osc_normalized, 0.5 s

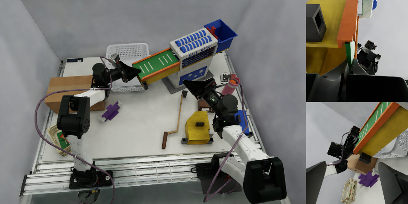R 324 -175 283, 85 50 17, 38 -35 -85, 83. L 456 49 233, 37 -93 5, -2 5 100, 5. Camera -141 10 932, 51 -3 -86, -7 -100 -1

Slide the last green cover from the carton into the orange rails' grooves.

[0.050, -0.118, 0.017, 0.057, 0.056, 0.078, -1.00, -0.015, 0.038, 0.005, 0.007, 0.001, -0.008, 0.10]
